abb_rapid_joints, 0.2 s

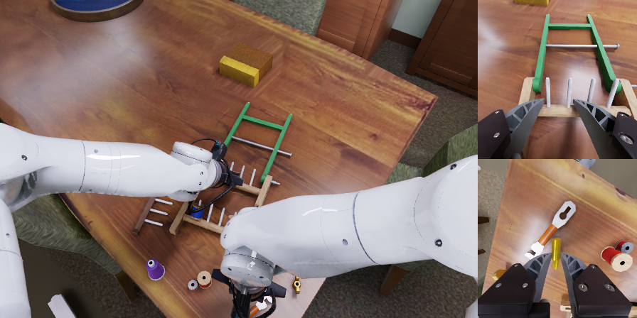R joints 22 -93 -43 -107 15 1 42, 271 45 33, 0 0 -100, -4 100 0, 13. L joints -3 -43 36 -96 -126 11 38, 556 200 36, 57 -4 -82, -7 -100 0, 46. Camera 84 6 804, 56 18 -81, 30 -95 0
T_ROB_R: MoveAbsJ [21.7,-92.8,-43.4,-107.3,15.5,1.1,42.4], vmax, fine, tool0;
T_ROB_R: g_MoveTo 12.8;
T_ROB_L: MoveAbsJ [-2.6,-43.1,35.8,-96.0,-126.0,10.8,37.8], vmax, fine, tool0;
T_ROB_L: g_MoveTo 45.8;

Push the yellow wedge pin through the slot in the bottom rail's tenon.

T_ROB_R: MoveAbsJ [21.0,-92.6,-43.4,-105.2,15.1,-0.4,43.0], vmax, fine, tool0;
T_ROB_R: g_MoveTo 0.0;
